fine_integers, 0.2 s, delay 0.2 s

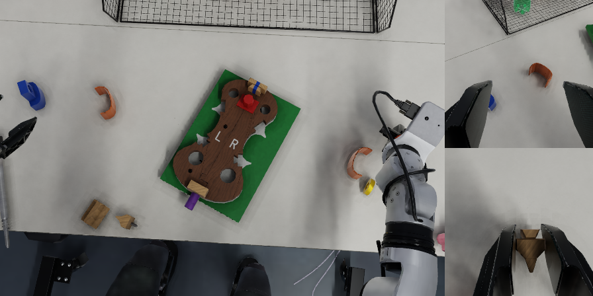R 418 -299 35, 66 -24 -71, -35 -94 0, 21. L 281 306 173, 81 -29 -50, -34 -94 -1, 59. Camera 144 -33 823, 22 5 -97, 21 -98 0
41850,-29909,3504,27484,-4933,11264,2147,28150,30601,17333,25456,-4554,14677,5905

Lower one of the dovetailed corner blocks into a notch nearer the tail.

41407,-28872,7086,27789,-3994,11490,908,28148,30614,17356,25451,-4543,14681,5956
